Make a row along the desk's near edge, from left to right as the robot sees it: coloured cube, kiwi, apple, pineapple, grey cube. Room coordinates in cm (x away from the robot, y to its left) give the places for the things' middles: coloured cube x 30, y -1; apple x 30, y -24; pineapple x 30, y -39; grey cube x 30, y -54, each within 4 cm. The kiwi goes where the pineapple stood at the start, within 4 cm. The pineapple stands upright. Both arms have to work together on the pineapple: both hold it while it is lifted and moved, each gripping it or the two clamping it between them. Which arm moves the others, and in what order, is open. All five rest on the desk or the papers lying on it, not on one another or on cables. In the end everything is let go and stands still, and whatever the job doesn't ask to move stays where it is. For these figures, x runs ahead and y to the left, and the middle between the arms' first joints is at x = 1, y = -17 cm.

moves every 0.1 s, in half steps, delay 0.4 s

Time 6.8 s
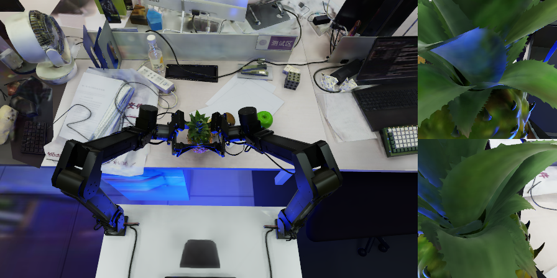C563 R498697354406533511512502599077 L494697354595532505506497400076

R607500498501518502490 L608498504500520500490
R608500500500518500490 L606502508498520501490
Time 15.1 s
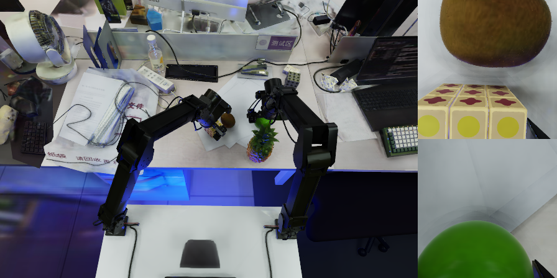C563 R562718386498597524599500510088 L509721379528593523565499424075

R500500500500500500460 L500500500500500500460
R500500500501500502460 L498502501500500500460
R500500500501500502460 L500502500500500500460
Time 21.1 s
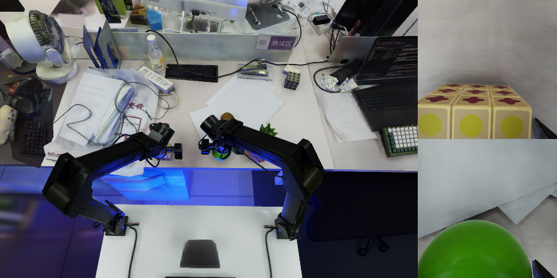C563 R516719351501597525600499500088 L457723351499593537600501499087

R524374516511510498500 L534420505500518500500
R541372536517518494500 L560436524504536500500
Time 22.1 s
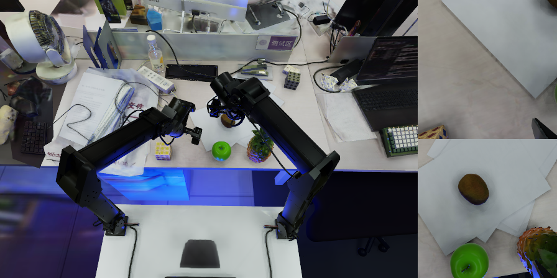C563 R527667368510588547598499479088 L485702366524589539588497453087

R594546599518498498500 L579506536510546496500
R587556596512496500500 L551504518505532497500
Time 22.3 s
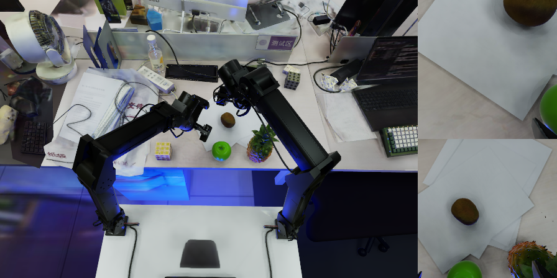C563 R533665372515585551597498475088 L494703371531588537580497440087

R586560595508494502500 L524500504503518498500
R587564596508494502500 L512498497502510499500
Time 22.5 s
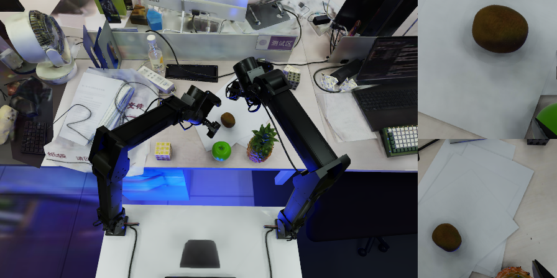C563 R545667380519580557596497472088 L505705377540585533566497425087

R589564595507494500500 L505498497
R587562596507494500500 L505498497
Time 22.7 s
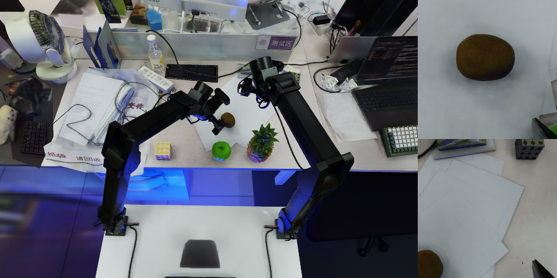C563 R558674391521577560596497470088 L512706381546584529555499416087

R587562596508494502500 L504500495
R587558596508494502500 L504500495
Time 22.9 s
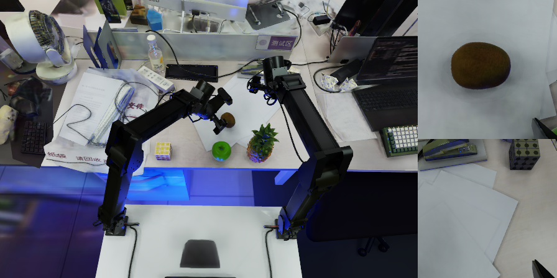C563 R565679398520577561596498471088 L513706382547584528553499415087

R584554591510496501500 L502500496
R581552586509496499500
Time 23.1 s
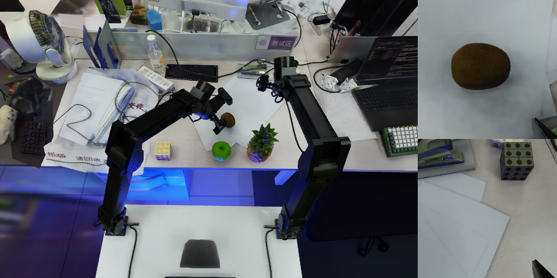C563 R574687406521576561596498471088 L513706382547584528552499415087

R557536566507496500500
R534520547506494501500
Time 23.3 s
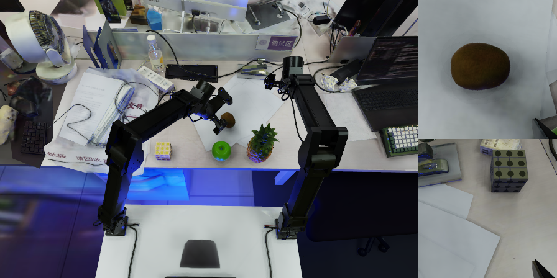C563 R584694415520576562596498471088 L513706382547584528552499414087

R510500527506494501500
R497494514504494502500
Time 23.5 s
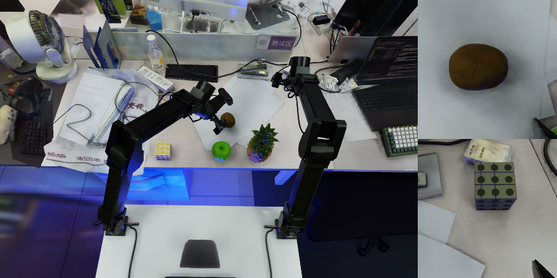C563 R593701423521575563595498470088 L514706381548584528551499414087

R494492509
R494494506
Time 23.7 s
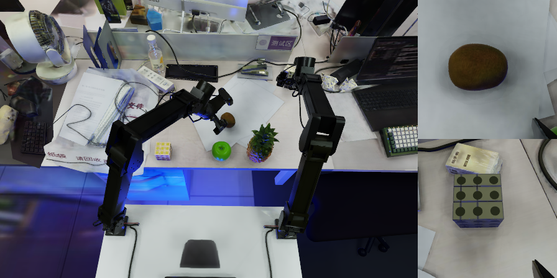C563 R600705428521575563595498470088 L514706381548584527551499414087

R493498504
R493498504
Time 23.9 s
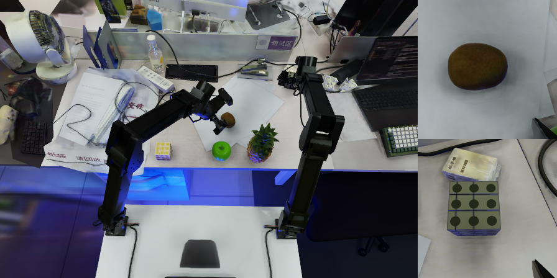C563 R601705430521574564596499471088 L514706381548584527551499414087

R497498502
R498498504
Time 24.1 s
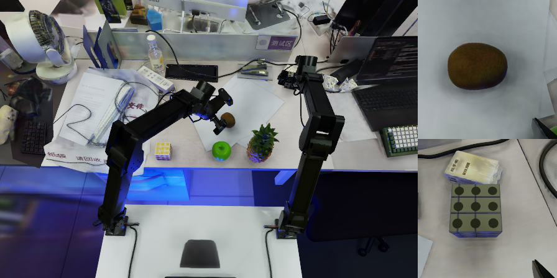C563 R601705430520574564596499471088 L514706381548584527551499414087

R499498503
hold
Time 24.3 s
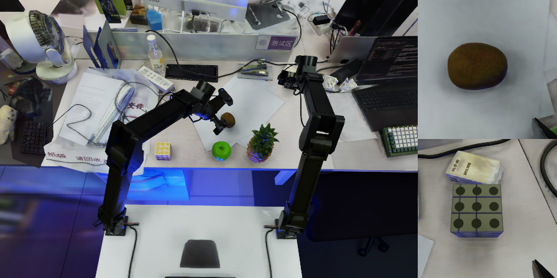C563 R600705430520574564596499472088 L514706381548584527551499414087

hold
hold
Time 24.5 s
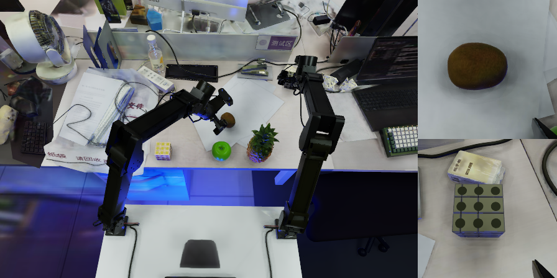C563 R600705430519574565596500472088 L514706381548584527551499414087

hold
R503506512500502500490 L513508506500496500500
R509514525500502500490 L524520513500494500500
R516534542500502500494 L542544523500490500500
R519552554 L549562531500488500500
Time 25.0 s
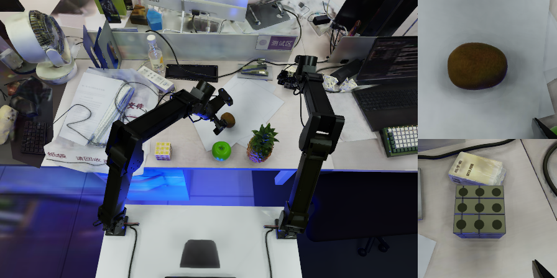C563 R600705430519574565596500472088 L514706381548584527551499414087

R519554547 L544562529500490500500
R515548533 L533552527500494500500
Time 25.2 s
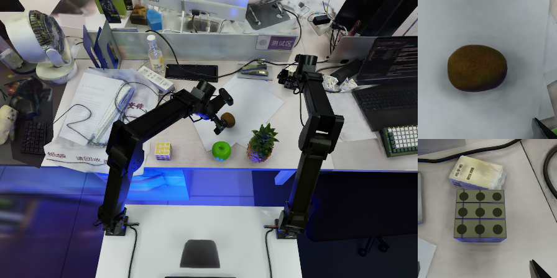C563 R600705432519573566596500472081 L515706382548583528551499414087

R510532524 L523536521
R507524519 L518530517
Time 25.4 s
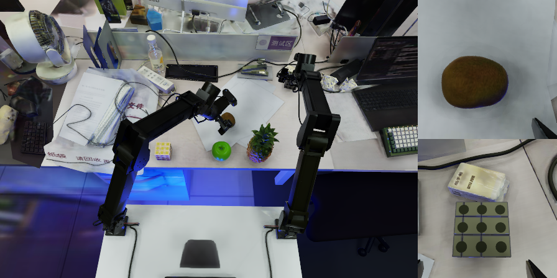C563 R601708438519572566596500472078 L519711384547583529553499415087

R504516507 L511518510
R502508499 L504508507
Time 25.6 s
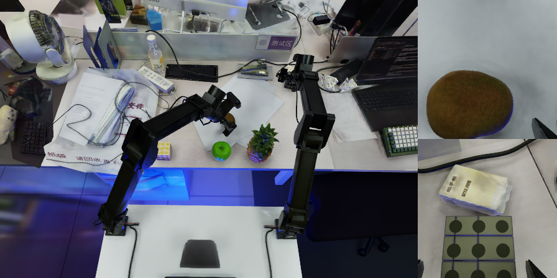C563 R603715443519573566596500472078 L524719386547584529555498416087

L500500504
L500500504
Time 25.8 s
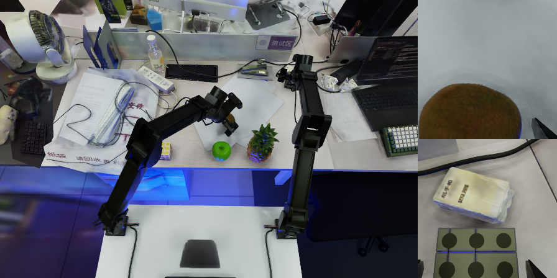C563 R604717446519573566596500472078 L526722388547584529555498417087

L499502503
L499502503
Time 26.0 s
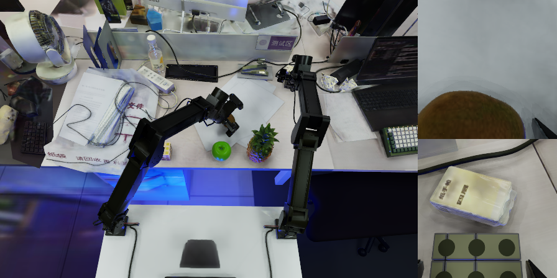C563 R604718446519573565596500472078 L526722388547584529555498416087

hold
hold
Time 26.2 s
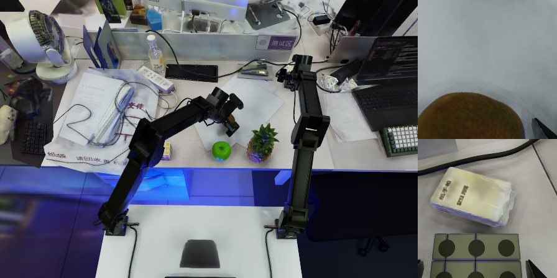C563 R604718446519573566596500472078 L526722388547583529555498416087

hold
hold
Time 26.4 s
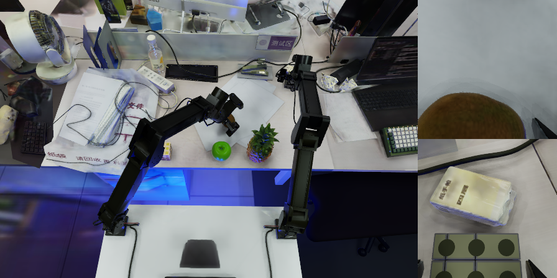C563 R604718446519573566596500472078 L526722388547583530555499417087

hold
R500500500500500500460 L501500502500500500460
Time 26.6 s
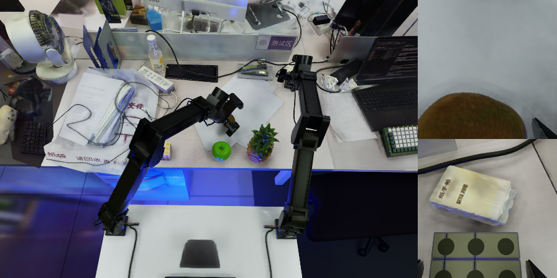C563 R604718446519573565596500472078 L526722388546584530556499417087

R500500500500500500460 L500500500500500500460
R500500500500500500460 L499500498500500500460
R500500500500500500460 L500502500500500500460
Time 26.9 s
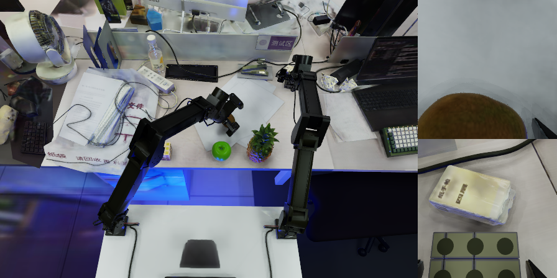C563 R604718445519573565596500472078 L526723388546584530556499417087

R500500500500500500460 L498500501500500500460
R500500500500500500460 L497500499500500500460
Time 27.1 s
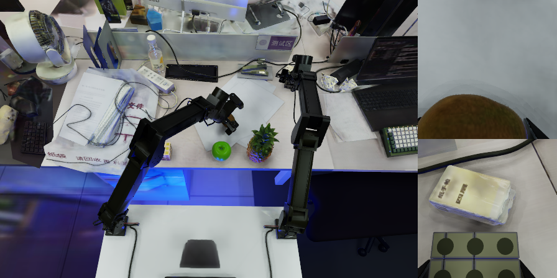C563 R604718445519573565596500472057 L526722389546583530556499417068

R501490497 L496490498
R499480494 L493480497
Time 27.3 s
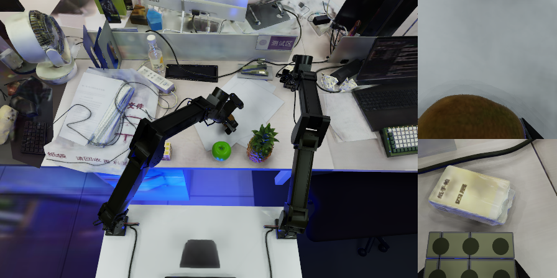C563 R604718445519573565596500472057 L526723389546583530556499417067

R498458485 L486456492
R496434479 L482436490
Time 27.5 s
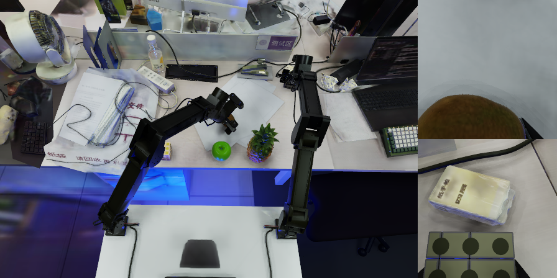C563 R604718445519573565596500472057 L526723389546583530556499417067

R498430485 L483440492
R499440494 L487456494
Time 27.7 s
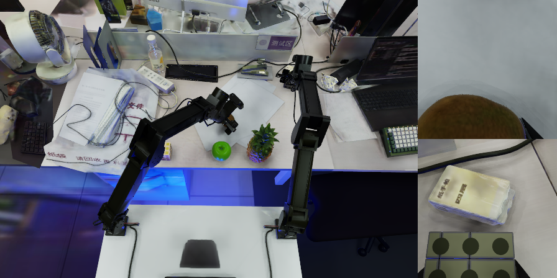C563 R604718445519574565596500472057 L526722388546584530556499417067

R501466497 L493478497
R499482498 L497488499
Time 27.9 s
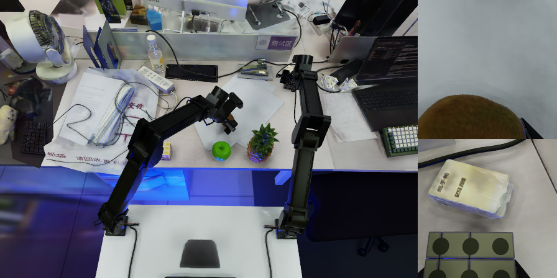C563 R604715443519575563596500472057 L525717387546584530556499417067

R501480502 L498490501
R502478503 L498490501
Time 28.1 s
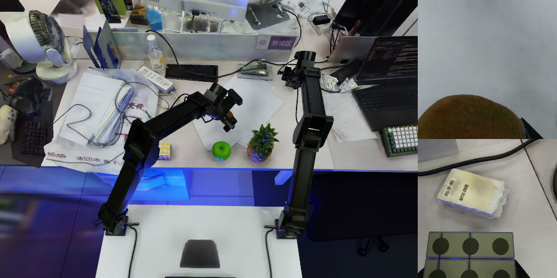C563 R604710442519574564596500472057 L524714387546583530556499417067

R500478504 L498490501
R500478504 L498490501
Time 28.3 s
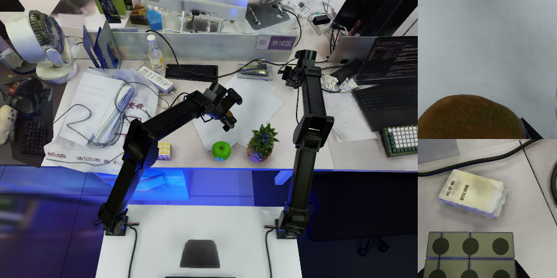C563 R604710442519575563596500472057 L523713387546584530556499417067

R501482502 L500492500
R501488502 L502494499
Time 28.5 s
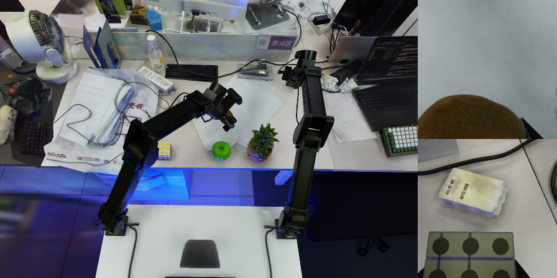C563 R604710441519575563596500472057 L523713387546584530556499417067

R501492502 L502496499
hold
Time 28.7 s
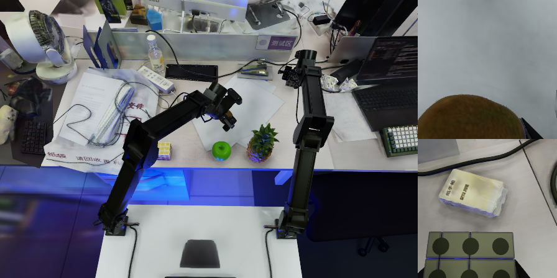C563 R604709442519575564596500472057 L523713387546584530556499417067

hold
R497500483500498500490 L488500491
